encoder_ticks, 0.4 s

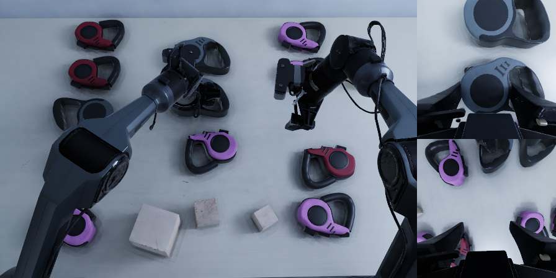R joints 8 119 -88 17 61 -82, 414 -202 92, 4 26 -97, 98 -18 0, 99. L joints -33 140 -109 11 49 -37, 472 43 27, 33 0 -95, -2 -100 -1, 87. Camera 1 5 851, 40 -2 -92, 0 -100 2
2133,3407,1044,2243,2745,1115,99,1676,3644,809,2172,2603,1632,87

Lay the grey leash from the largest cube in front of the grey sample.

2133,3407,1044,2243,2745,1115,100,1672,3641,815,2174,2580,1628,46
